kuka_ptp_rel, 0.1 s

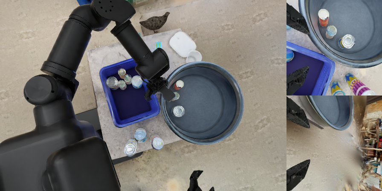R joints 7 -8 -19 -116 12 46 41, 482 -348 205, 78 19 -59, 25 -97 1, 95. L joints 92 126 65 -116 71 50 -1, 364 171 164, 10 -25 -96, -92 -39 1, 95. Camera 239 81 1113, 4 11 -99, 95 -30 1

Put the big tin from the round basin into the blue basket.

L: PTP_REL {A1 0.00, A2 2.98, A3 0.83, A4 2.29, A5 1.19, A6 0.64, A7 0.03}
L: GRIP(94.3)
